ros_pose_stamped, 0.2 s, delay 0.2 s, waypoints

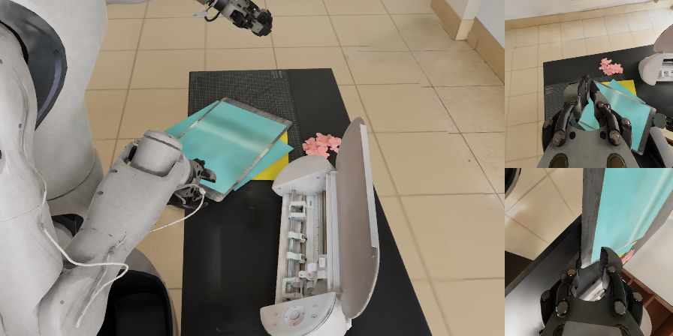R 257 45 30, 34 48 -81, 46 66 59, 32. L 458 309 262, 78 -24 -57, -29 -96 1, 0. Camera 220 -718 808, 14 71 -69, 98 -19 0
right_pose: {position: {x: 0.2571, y: 0.0449, z: 0.0302}, orientation: {x: 0.287, y: 0.907, z: 0.294, w: 0.096}}
right_gripper: {position: 0.0324}
left_pose: {position: {x: 0.4584, y: 0.3086, z: 0.2616}, orientation: {x: 0.878, y: -0.126, z: 0.456, w: 0.070}}
left_gripper: {position: 0.0000}

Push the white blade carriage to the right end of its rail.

right_pose: {position: {x: 0.2617, y: 0.0522, z: 0.0363}, orientation: {x: 0.306, y: 0.908, z: 0.270, w: 0.091}}
right_gripper: {position: 0.0359}
left_pose: {position: {x: 0.4585, y: 0.3084, z: 0.2619}, orientation: {x: 0.878, y: -0.126, z: 0.457, w: 0.070}}
